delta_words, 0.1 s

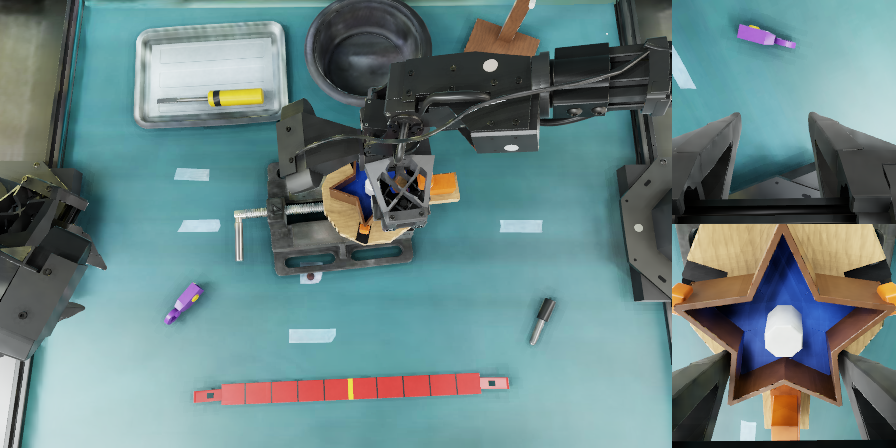R 54 564 183, 1 100 -1, -11 1 99, 59. L -266 492 53, 23 97 -11, -39 -1 -92, 40. Camera 674, -2 97 23, 100 2 0

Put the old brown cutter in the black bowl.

R left 1 up 7 away 1 tipleft 1 close 41 L right 0 open 1
